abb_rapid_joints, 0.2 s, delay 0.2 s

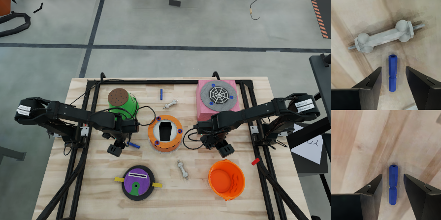R joints 0 92 47 -49 -7 -26, -14 -230 38, -11 -5 -99, 91 41 -12, 27. L joints 3 85 41 -39 4 -154, -1 212 37, -6 -12 -99, 91 -40 0, 31. Camera -254 5 919, 44 1 -90, -1 -100 -2
T_ROB_R: MoveAbsJ [-0.3,91.6,47.2,-49.3,-6.5,-25.5], vmax, fine, tool0;
T_ROB_R: g_MoveTo 26.5;
T_ROB_L: MoveAbsJ [3.2,84.9,40.9,-38.8,3.8,-153.9], vmax, fine, tool0;
T_ROB_L: g_MoveTo 30.8;

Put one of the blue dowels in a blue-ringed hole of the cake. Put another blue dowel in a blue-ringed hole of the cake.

T_ROB_R: MoveAbsJ [-0.2,94.3,44.4,-43.8,-6.6,-25.4], vmax, fine, tool0;
T_ROB_R: g_MoveTo 25.7;
T_ROB_L: MoveAbsJ [2.8,87.9,38.2,-32.9,3.6,-155.3], vmax, fine, tool0;
T_ROB_L: g_MoveTo 30.1;
